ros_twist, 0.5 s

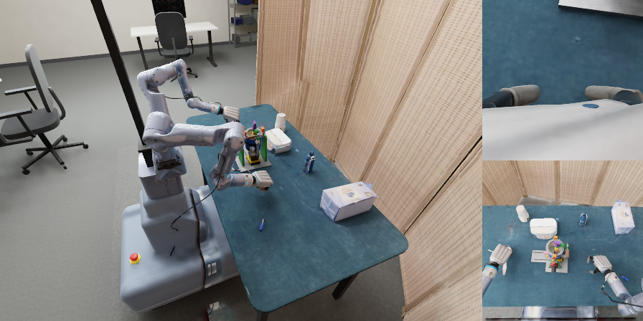R 385 -182 37, -17 59 -79, 98 20 -6, 50, tips -11 102 118, -24 144 135, -28 82 82, -48 88 81, -64 89 70. L 421 338 81, 12 40 -91, 90 -42 -6, 13, tips -17 110 100, -2 124 133, 8 89 66, 27 85 67, 45 85 61. Camera 66 -923 873, 24 73 -65, 95 -32 -1

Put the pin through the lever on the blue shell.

right_twist: {linear: {x: -0.028, y: -0.095, z: 0.001}, angular: {x: -0.16, y: 0.00, z: -0.31}}
right_gripper: {position: 0.041}
right_thumb: {thumb_x: 0.001, thumb_y: 0.003, thumb_z: -0.004}
right_index: {index_x: 0.000, index_y: -0.005, index_z: 0.000}
right_middle: {middle_x: 0.000, middle_y: 0.000, middle_z: 0.000}
right_ring: {ring_x: 0.000, ring_y: 0.000, ring_z: 0.000}
right_little: {little_x: 0.000, little_y: 0.000, little_z: 0.000}
left_twist: {linear: {x: -0.062, y: -0.098, z: 0.015}, angular: {x: -0.07, y: 0.06, z: -0.30}}
left_gripper: {position: 0.000}
left_thumb: {thumb_x: 0.000, thumb_y: 0.000, thumb_z: 0.000}
left_index: {index_x: 0.000, index_y: 0.000, index_z: 0.000}
left_middle: {middle_x: 0.000, middle_y: 0.000, middle_z: 0.000}
left_ring: {ring_x: 0.000, ring_y: 0.000, ring_z: 0.000}
left_little: {little_x: 0.000, little_y: 0.000, little_z: 0.000}
